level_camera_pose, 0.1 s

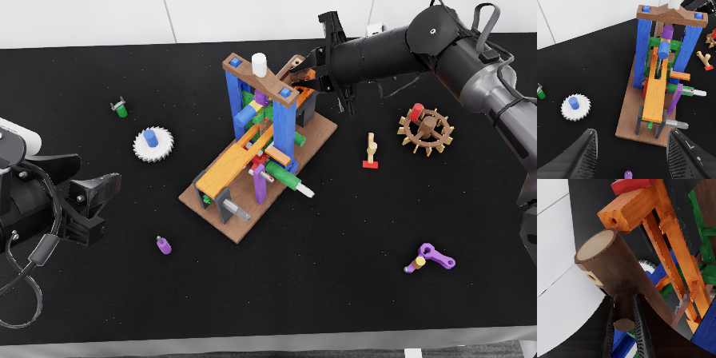R 38 522 450, -71 63 32, 22 62 -75, 13. L -196 408 222, 36 62 69, 89 -2 -45, 48. Camera 704, -2 88 47, 100 2 0
R510631363429563532522562425013 L451602305536562569589498455048

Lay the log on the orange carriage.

R510630363434567535525564427000
